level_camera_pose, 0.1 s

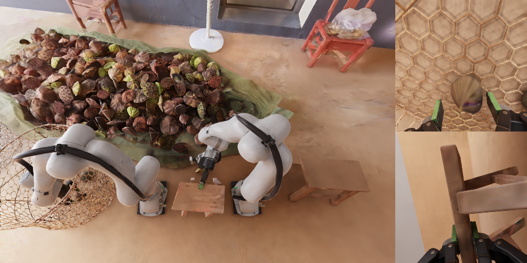R 35 1045 181, -33 1 -94, 1 100 1, 23. L -750 1222 153, 24 96 -15, -10 18 98, 72. Camera 1257, 1 89 46, 100 -2 0
R509761295467501406501600501023 L313805288524596485490518598072

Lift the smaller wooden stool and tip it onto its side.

R509752302461507408505600505000 L313792289524596485490518598087
